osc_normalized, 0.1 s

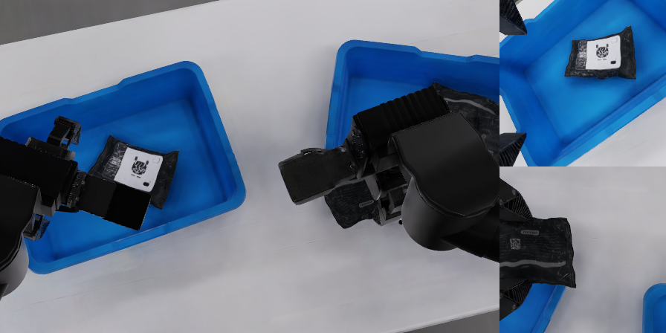R 465 -178 123, 2 -3 -100, 99 12 2, 65. L 569 230 129, 28 7 -96, -83 52 -21, 104. Camera 233 41 1067, 30 -7 -95, -22 -97 0

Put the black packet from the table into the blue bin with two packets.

[0.068, -0.145, -0.002, -0.026, 0.023, -0.008, 0.53, 0.003, -0.081, -0.007, 0.021, -0.012, -0.024, -1.00]
